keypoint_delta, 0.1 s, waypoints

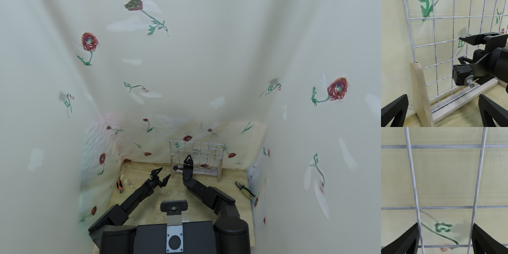R -20 1140 699, 9 0 100, 0 -100 0, 54. L -184 1134 586, 65 3 76, 76 -1 -65, 76. Camera 1347, -1 75 66, 100 1 0

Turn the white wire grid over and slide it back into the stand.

R502504499499523500500479500 L500500500503500497496500503
